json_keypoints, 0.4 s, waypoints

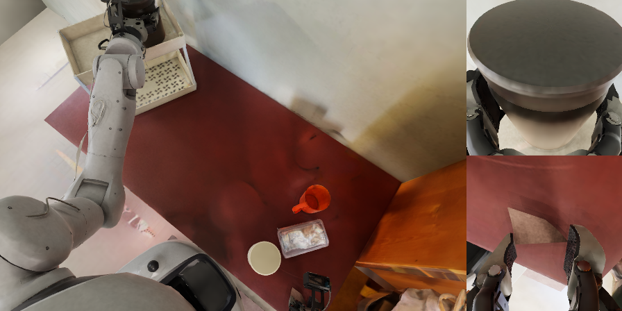R 284 -195 24, 13 30 -94, 57 -80 -18, 51. L 442 701 351, 63 74 -22, 76 -65 -1, 95. Camera 232 51 966, 20 24 -95, 76 -65 0
{"right": {"points": [268.6, -231.4, 137.4, 264.3, -166.6, 30.5, 304.3, -223.3, 17.8]}, "left": {"points": [366.3, 612.3, 377.0, 486.2, 663.9, 350.4, 398.6, 739.0, 351.4]}}

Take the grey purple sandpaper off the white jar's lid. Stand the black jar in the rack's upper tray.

{"right": {"points": [269.5, -232.0, 139.9, 258.4, -157.2, 35.3, 312.3, -233.6, 18.1]}, "left": {"points": [365.0, 610.2, 375.9, 494.7, 653.4, 350.6, 388.0, 745.0, 350.6]}}
